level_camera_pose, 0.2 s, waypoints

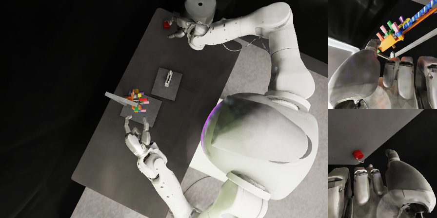R 42 980 545, -59 80 5, -19 -8 -98, 65, tips -61 -48 203, -59 -124 203, -29 -70 100, -9 -76 95, 8 -85 85. L -117 800 33, 12 20 97, -99 3 12, 49, tips -51 68 197, -49 126 197, -23 78 97, -4 79 90, 17 85 83. Camera 1089, 0 100 9, 100 0 0
R511745386441580505481492402065t500500500i500500500m500500500r500500500l500500500 L471700258512520597401503512049t500500500i500500500m500500500r500500500l500500500

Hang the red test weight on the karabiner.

R510746388442581506481493402067 L471700258512520597401503512051
